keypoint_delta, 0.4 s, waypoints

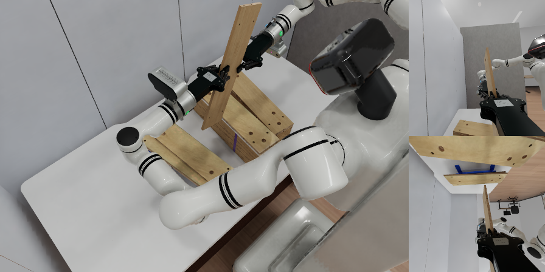R 94 649 685, -67 18 -72, 73 0 -68, 8. L 51 609 639, 68 -4 73, 73 0 -68, 8. Camera 1032, 0 82 57, 100 0 0

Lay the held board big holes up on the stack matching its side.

R505502505504500496492500508 L496496494511500489489500511
